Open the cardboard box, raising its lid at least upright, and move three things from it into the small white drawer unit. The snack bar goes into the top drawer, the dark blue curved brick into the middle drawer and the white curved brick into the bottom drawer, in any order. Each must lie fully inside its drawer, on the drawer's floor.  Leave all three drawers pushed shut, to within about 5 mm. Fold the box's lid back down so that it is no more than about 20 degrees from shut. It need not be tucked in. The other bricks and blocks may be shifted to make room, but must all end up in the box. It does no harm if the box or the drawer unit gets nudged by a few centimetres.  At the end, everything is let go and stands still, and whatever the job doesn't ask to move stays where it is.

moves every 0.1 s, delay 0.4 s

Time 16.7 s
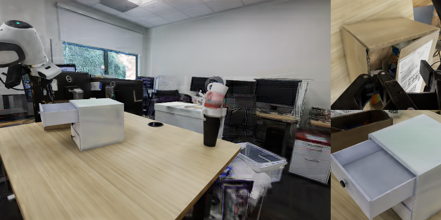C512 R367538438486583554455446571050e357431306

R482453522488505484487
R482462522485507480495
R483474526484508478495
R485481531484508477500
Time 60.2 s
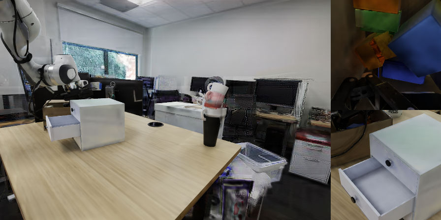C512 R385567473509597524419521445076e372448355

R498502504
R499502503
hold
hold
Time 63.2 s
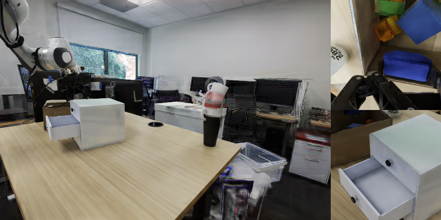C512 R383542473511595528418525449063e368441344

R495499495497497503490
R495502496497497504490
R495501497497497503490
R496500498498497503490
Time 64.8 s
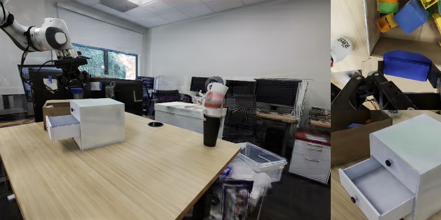C512 R381529469508596527418522447063e365437336

R509498470500516500490
R512495458500520500490
R513493449500523499490
R512494453500520499490
R513493449500521498490
R515494445500523498490
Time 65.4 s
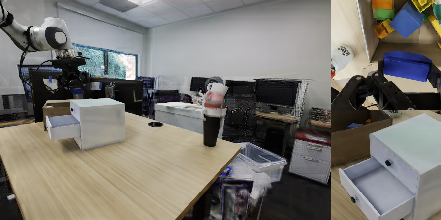C512 R383529465509596525412519457063e365436334

R513495452501520498490
R515495449501521498490
R516495446501523498490
R514496453500520498490
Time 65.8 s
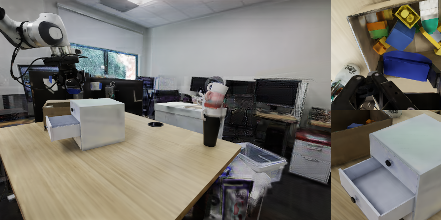C512 R385528456512597522406518472063e363434327

R515495450500521498490
R515494447501523498490
R513495455501520498490
R514495451501522498490
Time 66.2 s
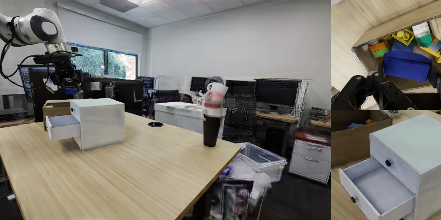C512 R388527445515597518402517491063e360432319

R514495447501524498490
R513496455501520498490
R513496452501521499490
R514496449501523499490
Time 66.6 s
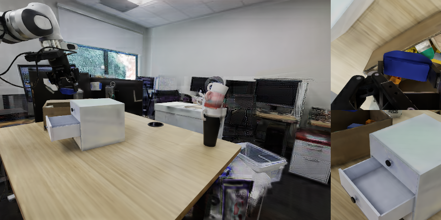C512 R391526434517597514402516509063e356431312

R512497455501520499490
R512496452502522499490
R511496449502524500490
R509497456502520500490
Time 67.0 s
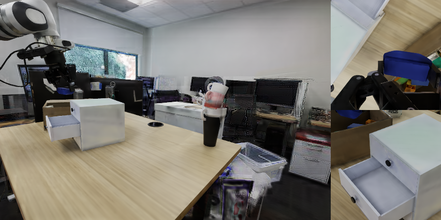C512 R394524424520598509405516528063e353431304

R511497453502521500490
R512498450502523500490
R510500457502520500490
R512507456502521499490
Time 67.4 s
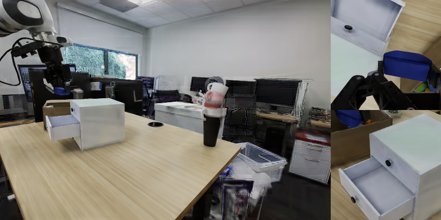C512 R397523413521598504413516546063e349432298

R513514455502522499490
R512517457502520500490
R513527464502516500490
R512536472502512499490
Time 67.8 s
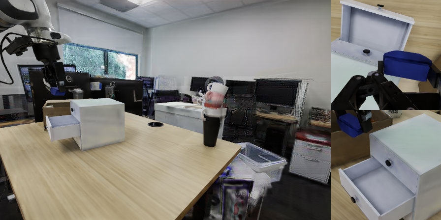C512 R400522401520598500423516562063e344433291

R513544479503510499490
R511538486503507499490
R511538491503505498490
R511536495503504498490
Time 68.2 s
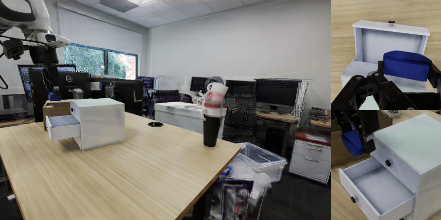C512 R403527392519598496433516572063e342434289

R511535496503503498490
R511532496502503498490
R511528496502502497490
R509519497502502497490
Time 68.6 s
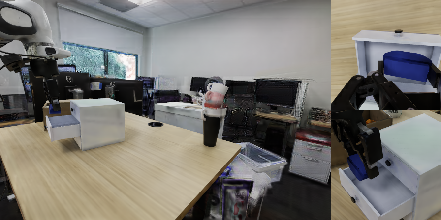C512 R405538388518598495436515576063e342434290

R509516497502502496490
R508513497501502496490
R509513496501501496490
R508514496501501496490
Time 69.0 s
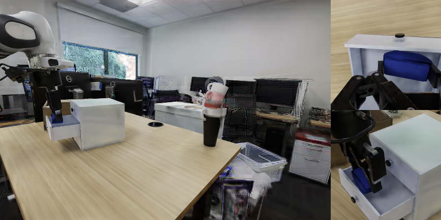C512 R407547388517598496437514576063e345433294

R508514496502501496490
R508515496502501496490
R508512496502502496490
R507509496501502496490
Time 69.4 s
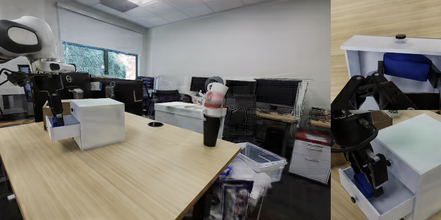C512 R407549388517598496437514577063e346432296

R506506496501501496490
R506505496501501496490
R506504497502501496490
R505503497502501496490
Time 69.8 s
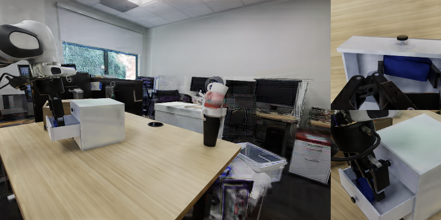C512 R408552388517598496437514577063e347432298

R504503496501501497490
R502502496
R501501497
R500501497
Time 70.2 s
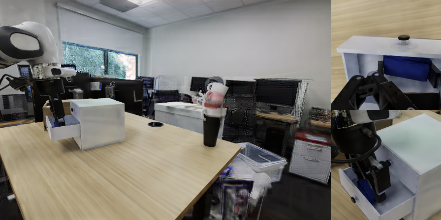C512 R409553388519598496438515577063e347432298

R500501497
R500501497
R499501497
R499501498
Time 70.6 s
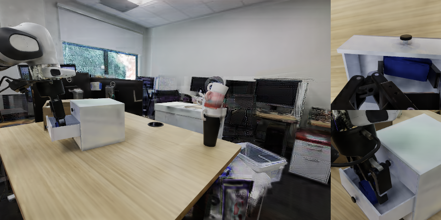C512 R410553388520598497438515577063e347432298

R499501498
hold
hold
hold
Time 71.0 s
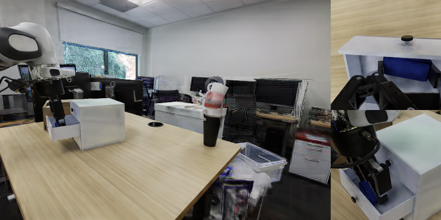C512 R410553387521598497439515577063e347432298

R500501499500500500515
R500501499500500500515
R500501499500500500515
R500499501500500500510
R501495505
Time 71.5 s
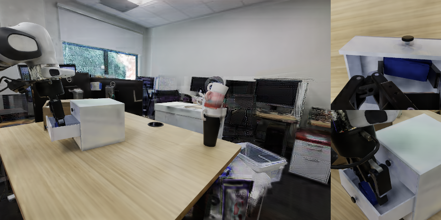C512 R410553387521598497439515577063e347432298

R502494506
R502494506
R502495506
R501496504
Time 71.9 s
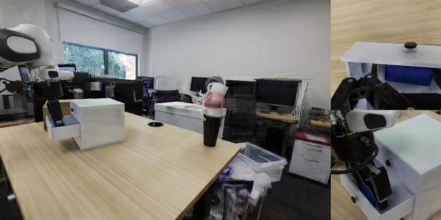C512 R409555386520598496439516577078e347432298

R500498503
hold
hold
R499477499
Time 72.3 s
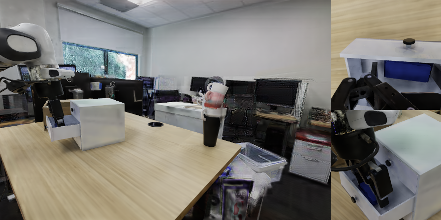C512 R409554387520598497439515577078e347432297

R498452498
R486440488503499501485
R473436479507498503485
R460460470510497505463
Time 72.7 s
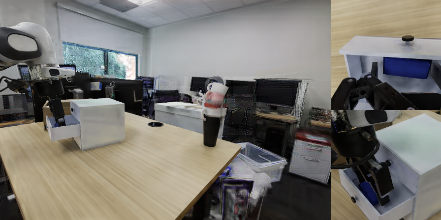C512 R410553387521598497439515578078e345433295

R453484464512496506472
R451506460512495506475
R460514467509496505481
R472527477507496504487
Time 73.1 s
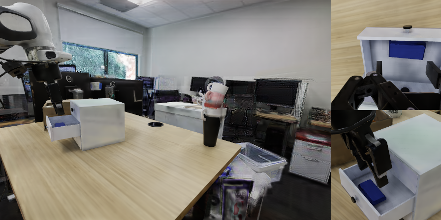C512 R408536386522598500440513579063e339437285

R483538487506497503495
R489549495505497504500
R492541498503497504500
R503531510504497502500
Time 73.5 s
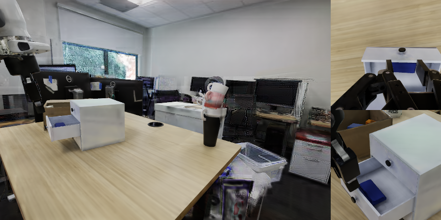C512 R398536377520598509438505579038e333445268

R515520522505498499500
R516514522505498499500
R525512523504498498500
R530510524503498496500
